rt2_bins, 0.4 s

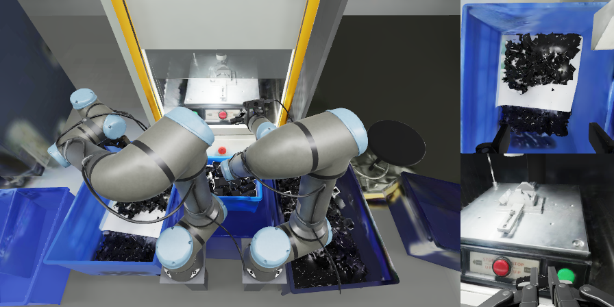R 588 -98 583, 85 19 -50, 22 -98 0, 15. L 396 448 541, 0 0 -100, 0 -100 0, 87. Camera -197 -25 1441, 55 0 -84, 0 -100 0

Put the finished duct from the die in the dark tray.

0 131 142 92 109 215 107 18 128 128 128 128 128 128 1
